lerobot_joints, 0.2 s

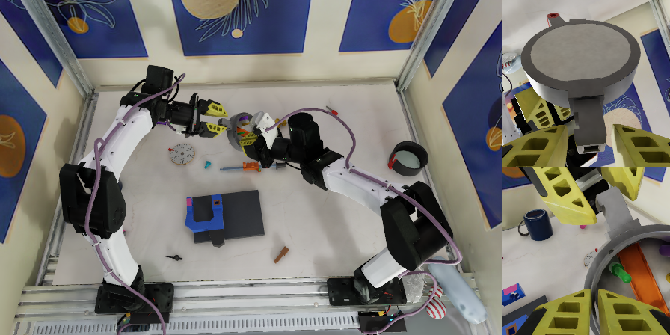R joints 32 89 55 14 -32 -8, 344 7 226, 41 86 -30, 90 -44 -5, 4. L joints -13 106 94 -43 64 -105, 384 57 268, 4 -93 -37, 93 -11 35, 29. Camera -175 -7 977, 51 0 -86, -3 -100 -1
{"right_j1.pos": 31.5, "right_j2.pos": 88.6, "right_j3.pos": 54.6, "right_j4.pos": 14.1, "right_j5.pos": -31.8, "right_j6.pos": -7.7, "right_grip.pos": 4, "left_j1.pos": -13.3, "left_j2.pos": 105.5, "left_j3.pos": 94.2, "left_j4.pos": -42.9, "left_j5.pos": 63.6, "left_j6.pos": -105.3, "left_grip.pos": 31}

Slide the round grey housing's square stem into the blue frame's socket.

{"right_j1.pos": 31.5, "right_j2.pos": 88.3, "right_j3.pos": 54.5, "right_j4.pos": 14.4, "right_j5.pos": -31.2, "right_j6.pos": -7.9, "right_grip.pos": 0, "left_j1.pos": -10.7, "left_j2.pos": 105.6, "left_j3.pos": 96.7, "left_j4.pos": -50.3, "left_j5.pos": 64.8, "left_j6.pos": -100.3, "left_grip.pos": 30}
